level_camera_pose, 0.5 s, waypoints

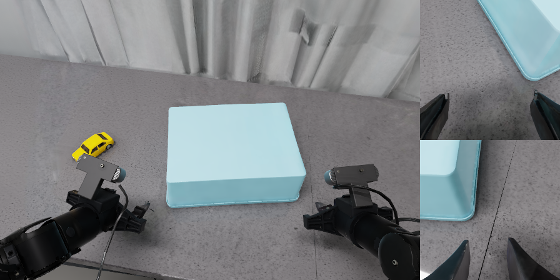R 242 553 267, -6 73 68, 99 -1 10, 32. L -170 554 280, 25 72 65, 93 2 -38, 74. Camera 636, 0 78 62, 100 0 0
R560638317494573568599499510032 L457638320525572565593502462074

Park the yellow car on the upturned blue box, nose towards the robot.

R573621319493572569599500510049 L443634331534570562587501451075
